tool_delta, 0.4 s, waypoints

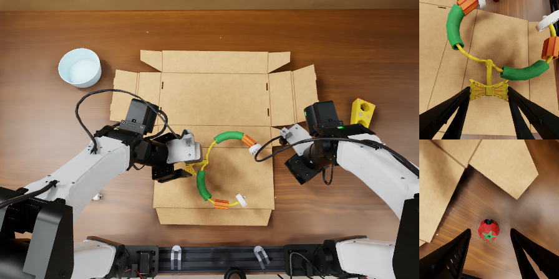R 249 758 169, 0 100 3, 80 -2 59, 65. L -59 723 167, 60 80 0, 9 -7 -99, 61. Camera 788, 0 95 30, 100 0 0

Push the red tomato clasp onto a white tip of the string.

R500499517502496501501 L500500500500500500490
